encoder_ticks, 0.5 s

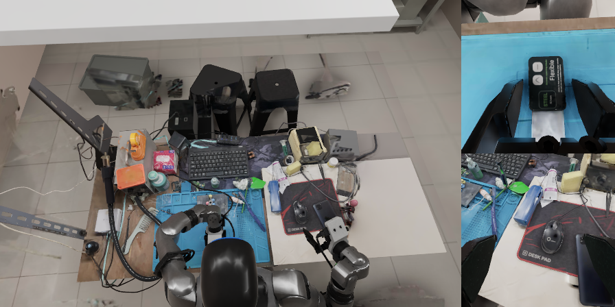R joints 14 -36 -69 -48 14 76 83, 161 -278 207, 74 32 -59, 36 -93 -5, 82. L joints -73 34 -97 24 -8 -47 -75, 132 62 13, -62 3 -79, 4 100 1, 47. Camera 34 -2 1045, 44 -2 -90, -7 -100 -2
2203,1640,1258,1499,2208,2911,2996,82,1220,2432,950,2319,1959,1508,1191,47

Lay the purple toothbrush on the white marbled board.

2136,1656,1510,1369,2433,3022,2546,34,1125,2695,958,2026,1887,1673,1186,47
